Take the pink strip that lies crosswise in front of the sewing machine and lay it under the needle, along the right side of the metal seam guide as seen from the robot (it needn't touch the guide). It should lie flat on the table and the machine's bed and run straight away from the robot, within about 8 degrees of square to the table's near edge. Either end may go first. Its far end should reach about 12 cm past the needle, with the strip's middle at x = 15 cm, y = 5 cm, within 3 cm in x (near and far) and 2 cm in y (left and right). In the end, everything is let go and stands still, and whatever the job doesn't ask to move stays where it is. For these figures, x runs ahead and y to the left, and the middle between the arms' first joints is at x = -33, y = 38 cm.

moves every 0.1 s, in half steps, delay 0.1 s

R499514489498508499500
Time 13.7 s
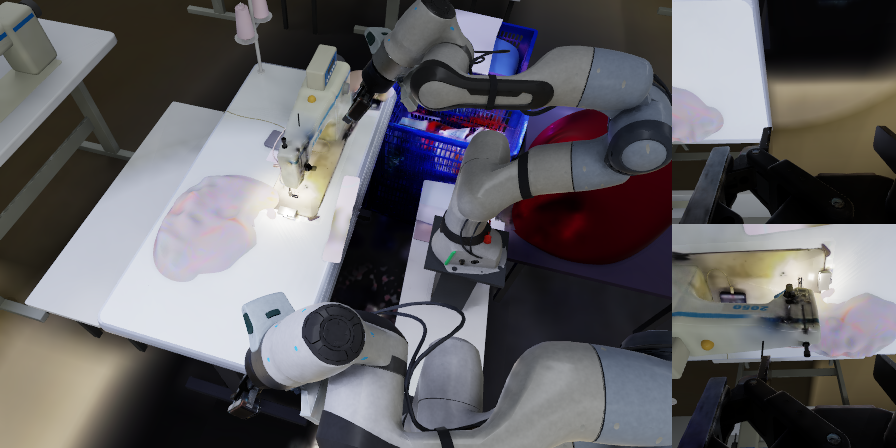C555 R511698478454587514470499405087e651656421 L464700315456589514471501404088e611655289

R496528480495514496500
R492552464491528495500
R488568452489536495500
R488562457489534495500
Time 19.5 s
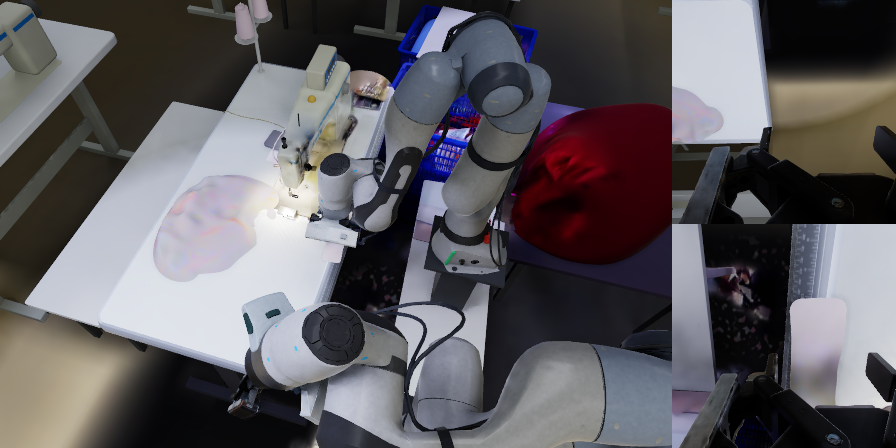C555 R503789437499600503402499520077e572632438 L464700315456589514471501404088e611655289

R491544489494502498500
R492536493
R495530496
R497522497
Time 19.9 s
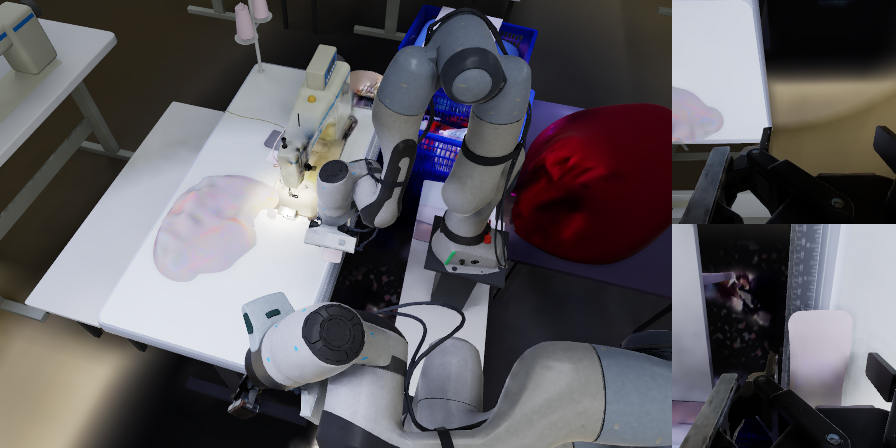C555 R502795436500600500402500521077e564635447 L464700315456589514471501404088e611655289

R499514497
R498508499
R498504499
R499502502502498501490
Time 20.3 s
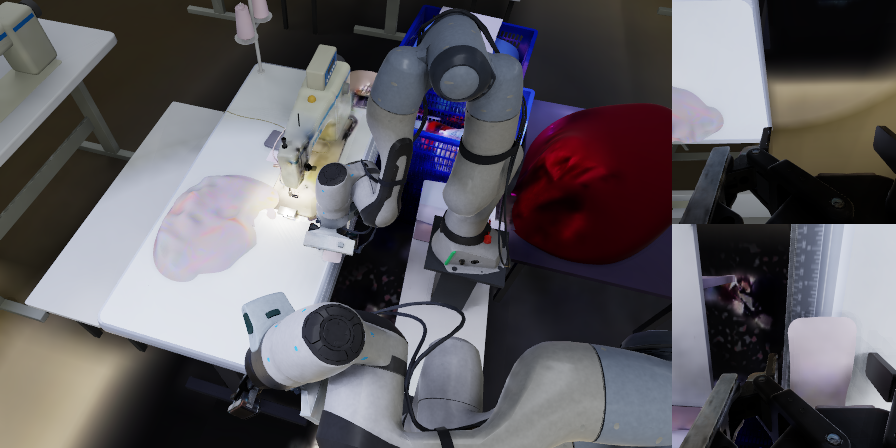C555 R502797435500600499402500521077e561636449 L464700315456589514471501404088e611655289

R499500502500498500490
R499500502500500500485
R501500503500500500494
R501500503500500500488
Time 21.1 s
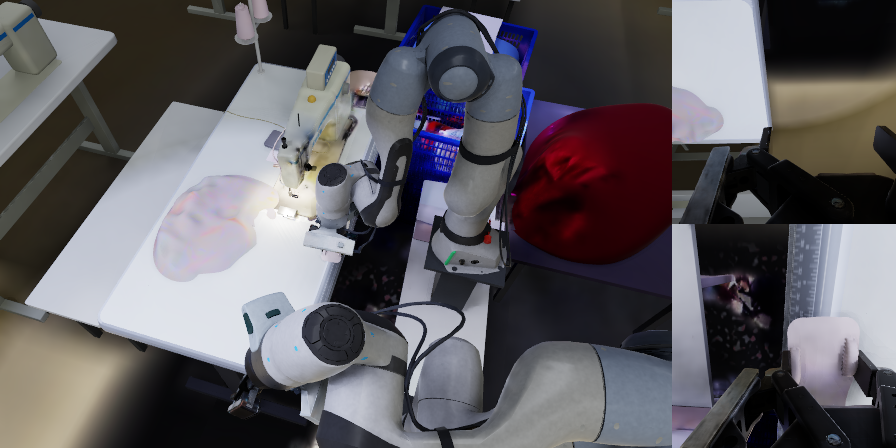C555 R501797436500600500402500521055e561637449 L464700315456589514471501404088e611655289

R503496499500500500485
R503490499500500500485
R502484501
R502474501
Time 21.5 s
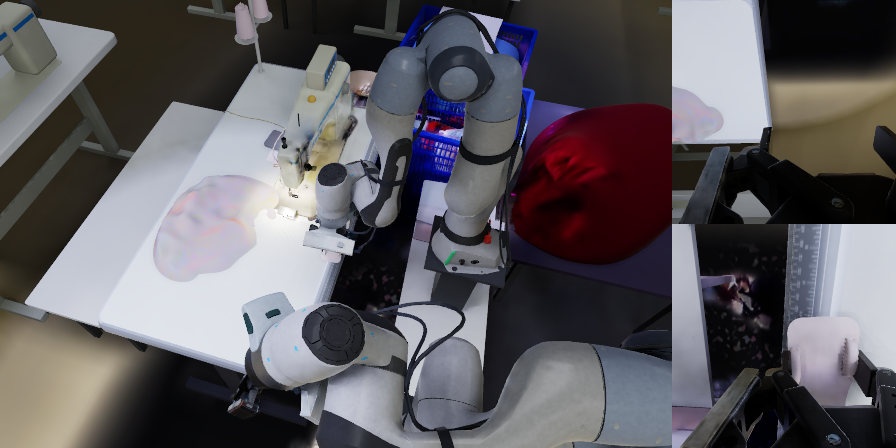C555 R501797435500600499402500522055e561636449 L464700315456589514471501404088e611655289

R503466503
R505468510
R511474518508498500490
R518482522509498499490
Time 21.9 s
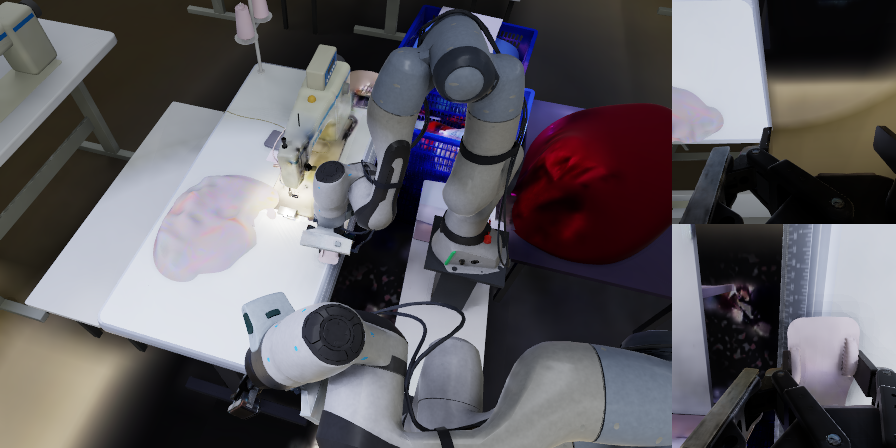C555 R499794433499600497402499522055e562636448 L464700315456589514471501404088e611655289

R521486519508498496490
R523488520508498496490
R521488519507498498490
R517488518507498498490
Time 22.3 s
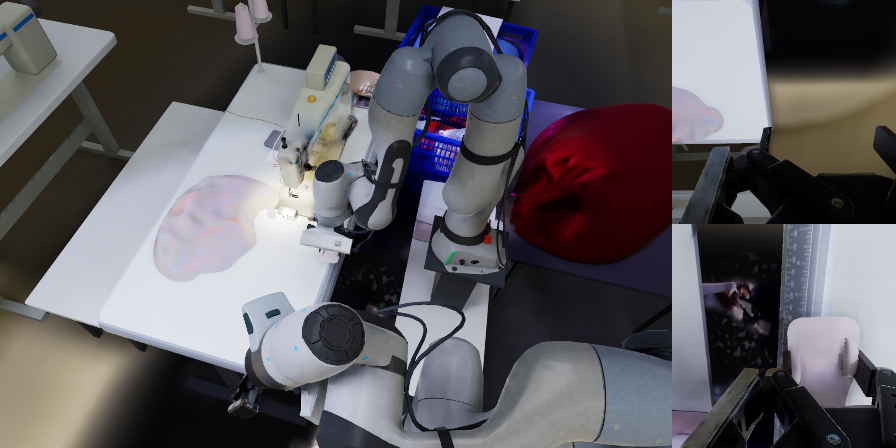C555 R500794434500600497402500521055e564635446 L464700315456589514471501404088e611655289

R512490514
R506492508
R501496503
hold
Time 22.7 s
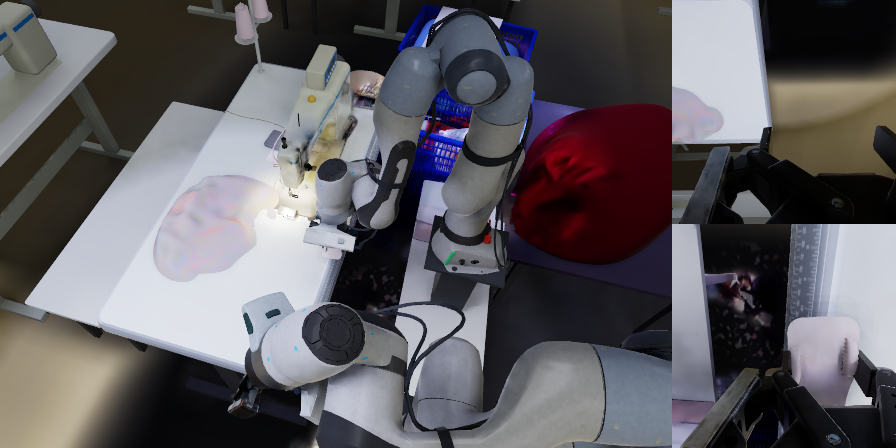C555 R502792436500600501402500521055e567634444 L464700315456589514471501404088e611655289

R497504497
R497504495
R497504495
R497504495
R497504495
R497504495
R497504495
R497504495
R499502504497492501490
R501502511498484499490
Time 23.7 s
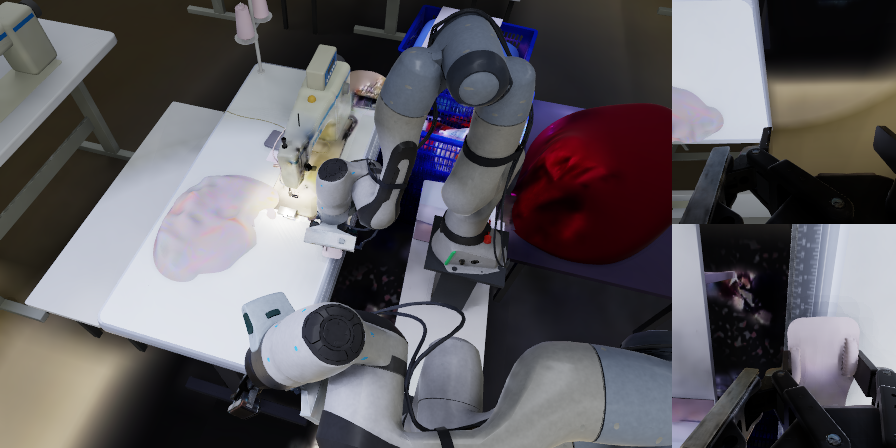C555 R502792436500600501402500520055e567634444 L464700315456589514471501404088e611655289

R505502525498470499490
R508502536497460501490
R511502545497454501490
R515500547499450502490
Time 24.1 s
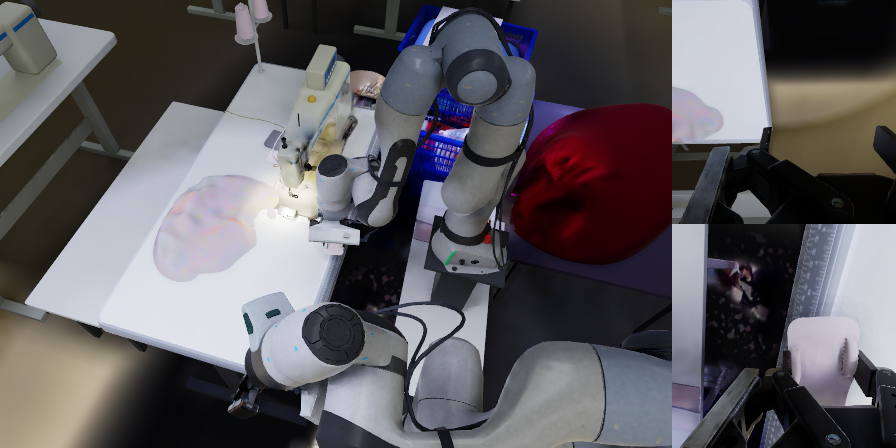C555 R503792441501600500400501501055e567634445 L464700315456589514471501404088e611655289

R515500547499450502490
R515498545501448503490
R515498545501448504490
R515496545501448504490
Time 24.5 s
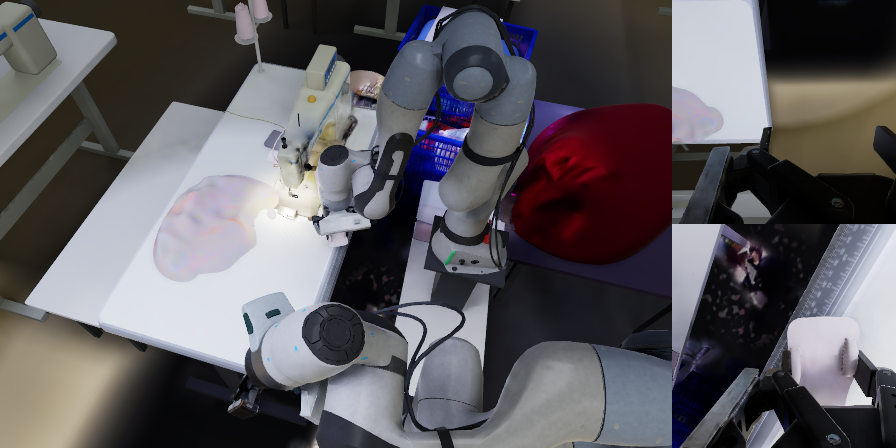C555 R505793448502600499403502474055e568634447 L464700315456589514471501404088e611655289

R515496547503448505490
R514494548503448505490
R514494550503448505490
R514494550503448505490
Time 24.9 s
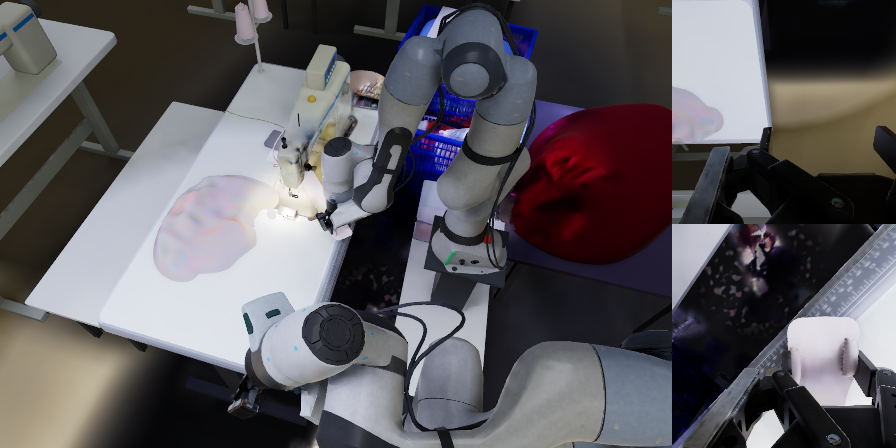C555 R507793455502600498414501448055e569634449 L464700315456589514471501404088e611655289

R513492552505448506490
R514492550505448506490
R516494551505448506490
R515496553505448506490
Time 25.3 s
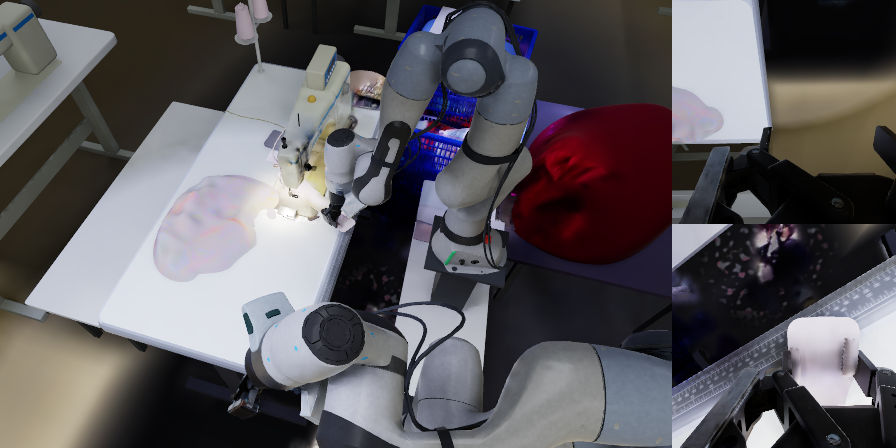C555 R508793462502600498432500427055e570634451 L464700315456589514471501404088e611655289

R516498551505450504490
R514502548505454504490
R511502539505462504490
R508504534503468505490
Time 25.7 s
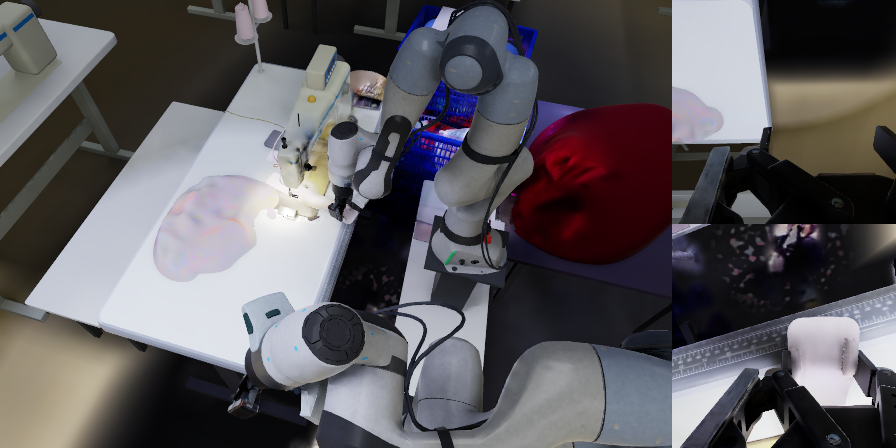C555 R511793469502600499451500413055e571634453 L464700315456589514471501404088e611655289

R504506526503472505490
R503508524501476504490
R502510520501478504490
R499514516499482504490
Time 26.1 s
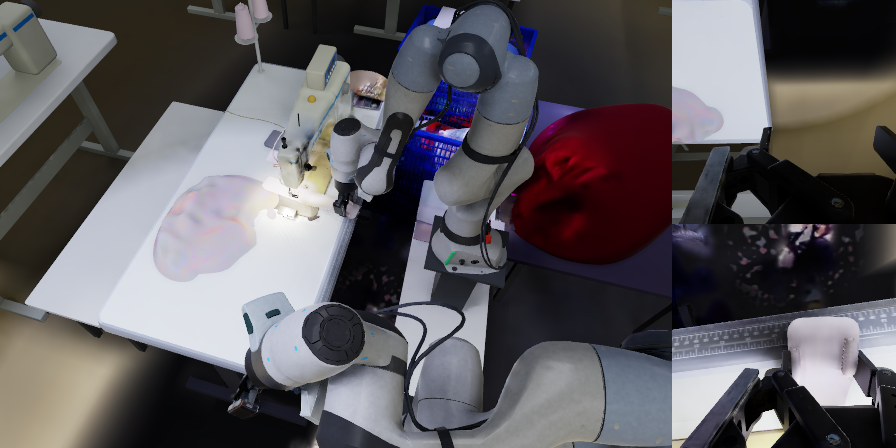C555 R512793473502600500462501408055e571634454 L464700315456589514471501404088e611655289

R498516514501484504490
R496516513499486504490
R491512508499492504490
R487508502499494504490
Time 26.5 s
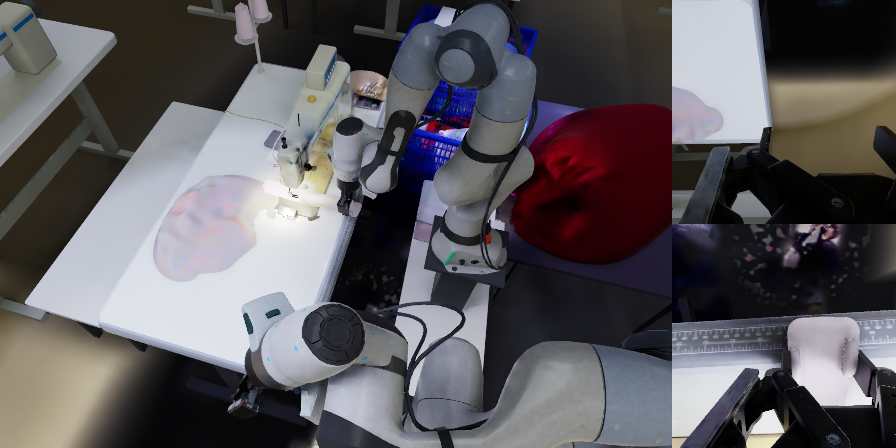C555 R514795475502600500468500405055e571634457 L464700315456589514471501404088e611655289

R485504502
R487502502
R487502502
R489502501
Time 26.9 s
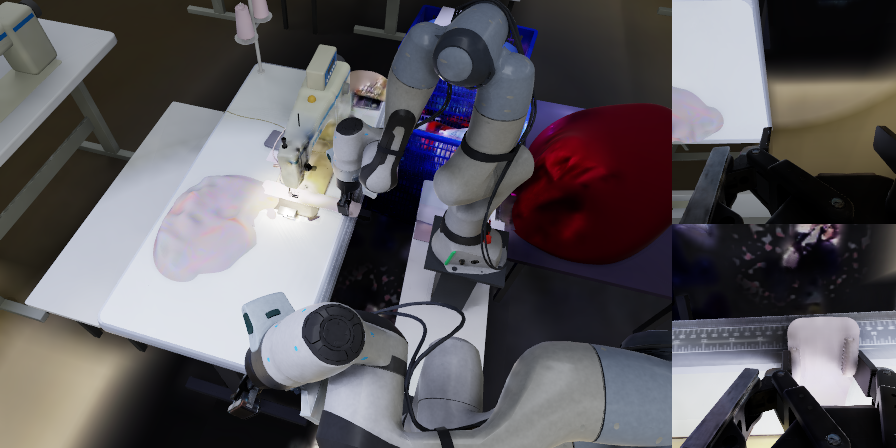C555 R513795475501600500470500405055e571635458 L464700315456589514471501404088e611655289

R492504500
R494502498
hold
hold
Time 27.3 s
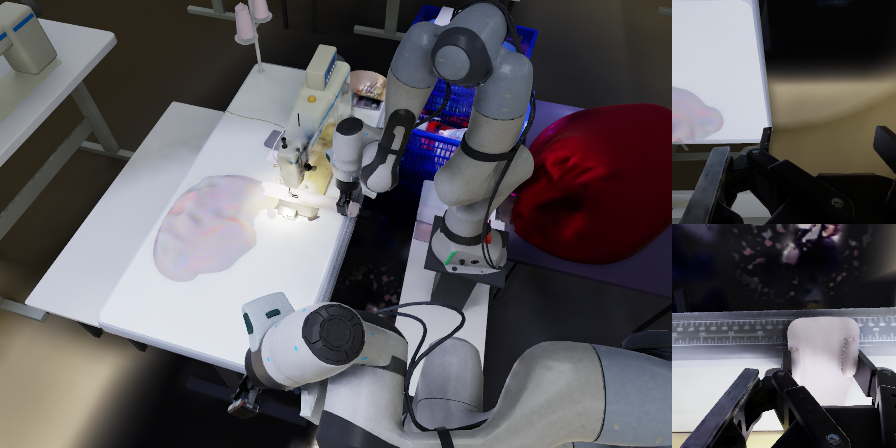C555 R512796475500600499471499404055e570635459 L464700315456589514471501404088e611655289

hold
hold
hold
hold
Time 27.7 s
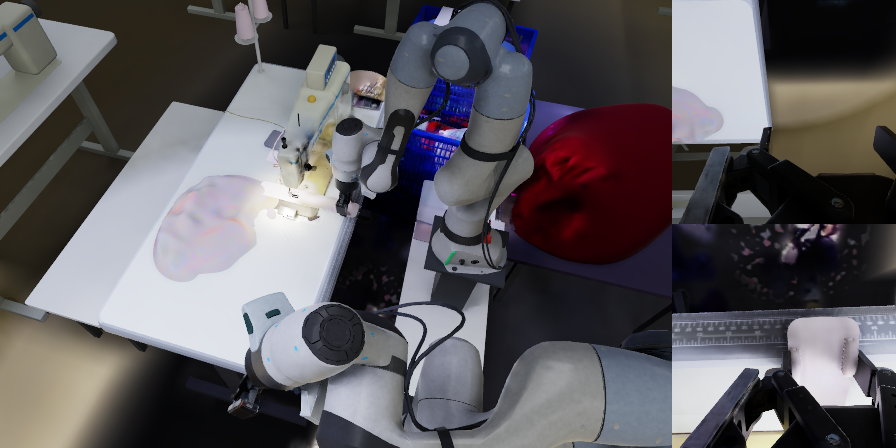C555 R512796475500600499470499405055e570636460 L464700315456589514471501404088e611655289

R502498501502500501514
R502498501502500501507
R502494501500500500522
R504492501500500500514
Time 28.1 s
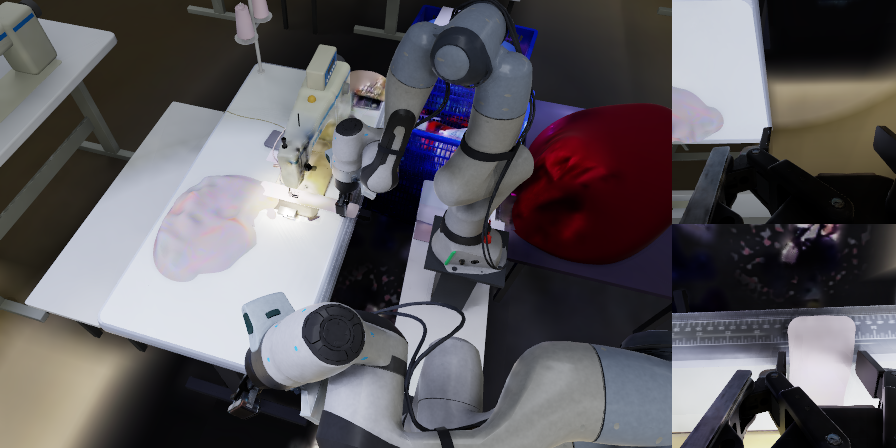C555 R512796474500600500470500405064e570635459 L464700315456589514471501404088e611655289

R504476501500500500523
R503460503501500498511
R508422507503498499510
R517390514506496495500
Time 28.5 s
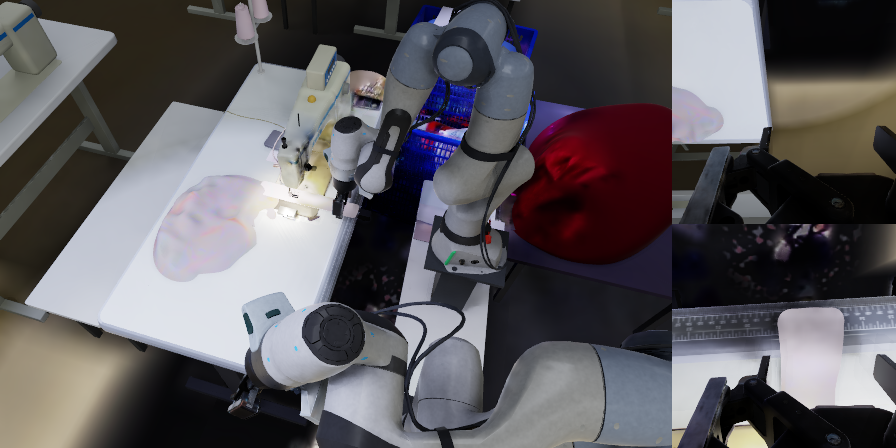C555 R509793473498600496468495406087e572634453 L464700315456589514471501404088e611655289

R522358515510496495500e586472250
R521330515512494495500e610488237
R514358509513494498500
R509362505512494502500
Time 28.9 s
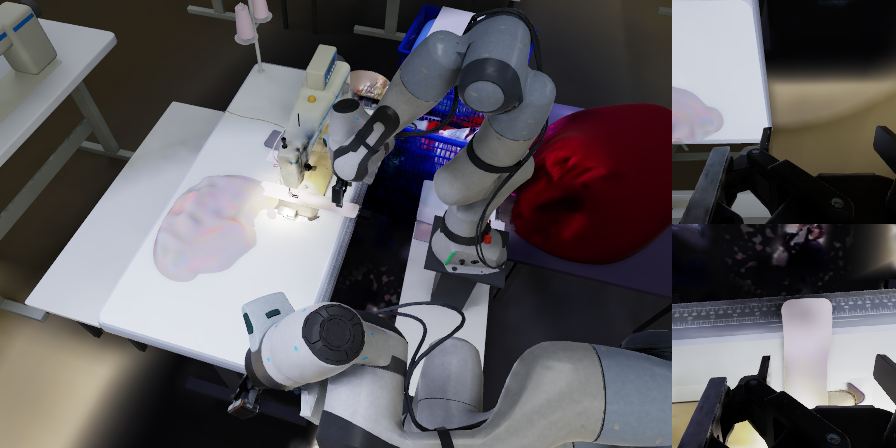C555 R509775475501600498468498405087e580631432 L464700315456589514471501404088e611655289

R512376502506496502500
R511392499
R504402499
R502434494495496503500
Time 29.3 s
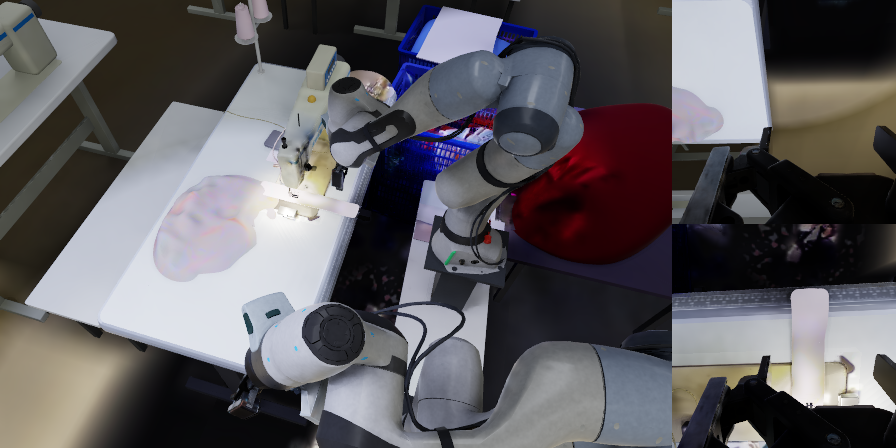C555 R510759476501600503468503405087e590633414 L464700315456589514471501404088e611655289

R503462490493496502500
R506484487494496500500
R507494485494496500500
R506496487494496500500
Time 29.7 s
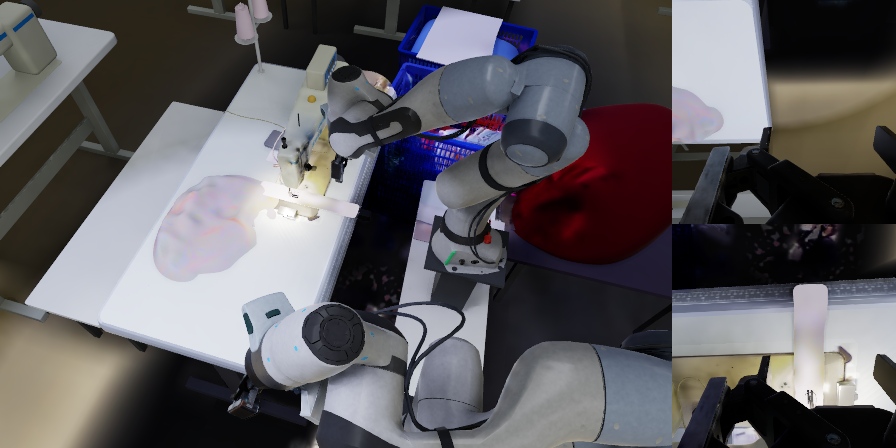C555 R509755477501600503468503405087e593634410 L464700315456589514471501404088e611655289

R506496487494496500500
R505494491496496501500
R504494495
R502494501
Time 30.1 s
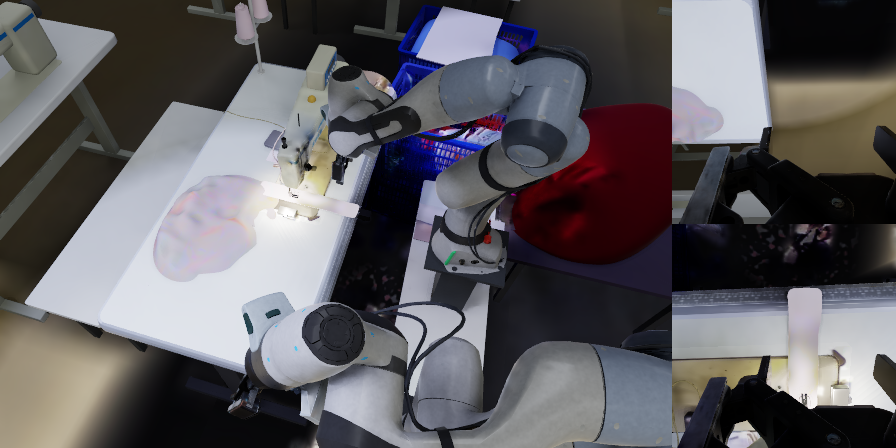C555 R510755475501600500470500405087e593634410 L464700315456589514471501404088e611655289

R501494503
R503498503
hold
R501502503
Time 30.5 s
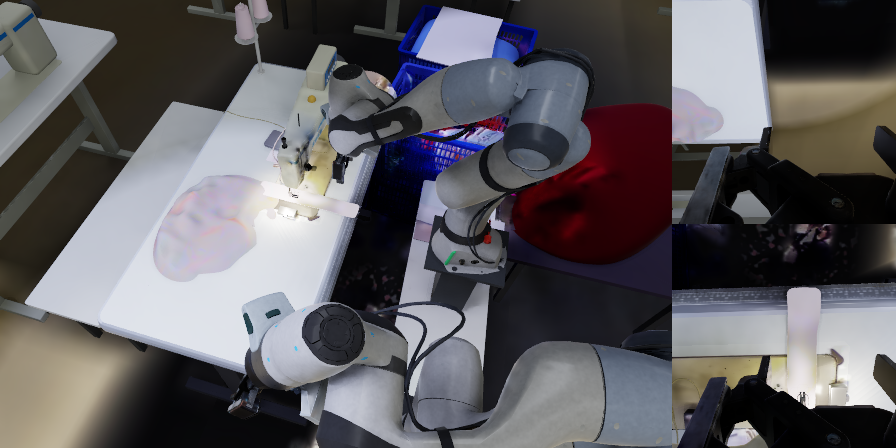C555 R510754475500600500470501405087e594635408 L464700315456589514471501404088e611655289

R501504503
R501504503
R502504501
hold
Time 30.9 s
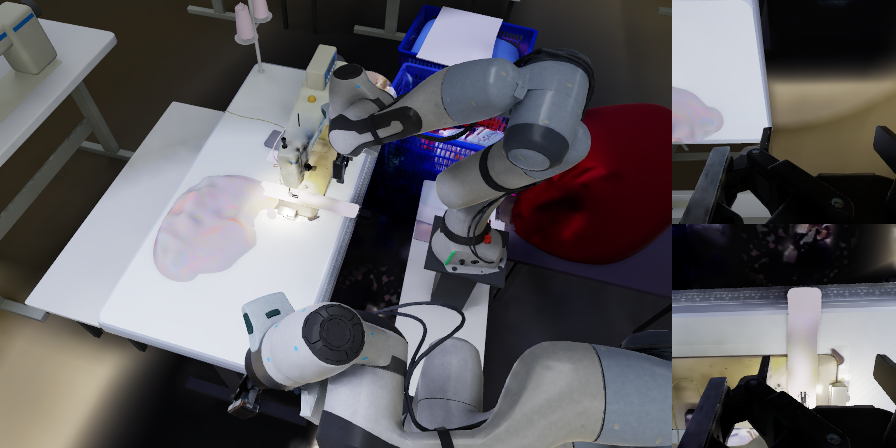C555 R510754475500600500470501405087e594635408 L464700315456589514471501404088e611655289

hold
hold
hold
hold
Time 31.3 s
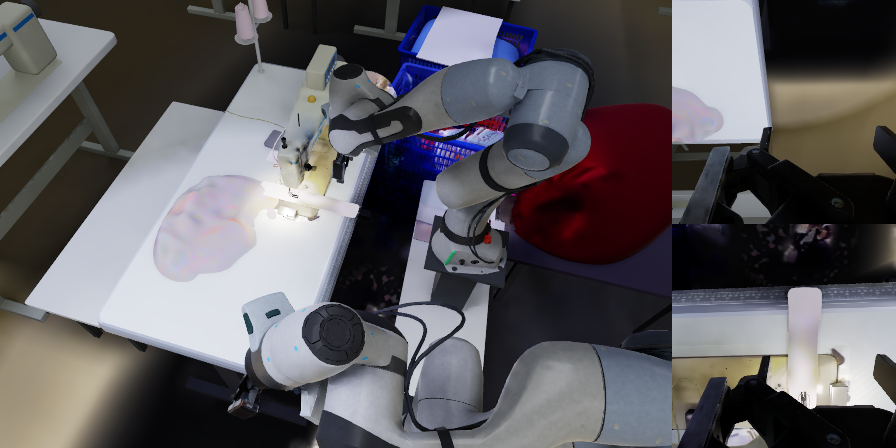C555 R510754475500600500470501405087e594635408 L464700315456589514471501404088e611655289

hold
hold
hold
hold
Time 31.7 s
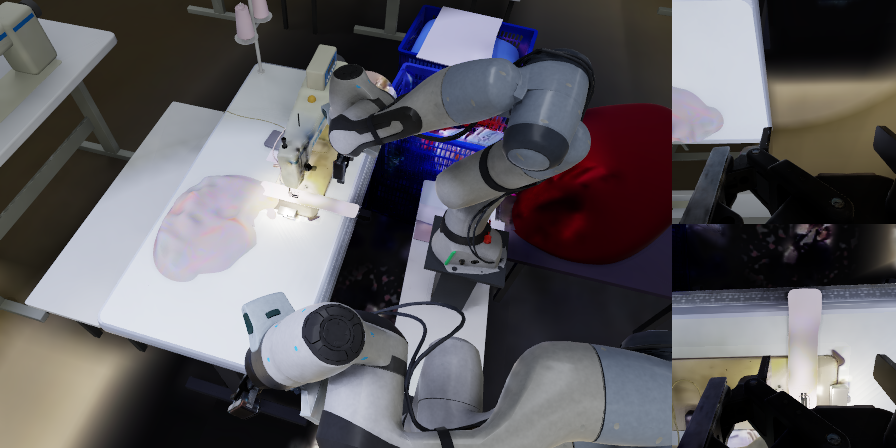C555 R510754475500600500470500405087e594635408 L464700315456589514471501404088e611655289

done
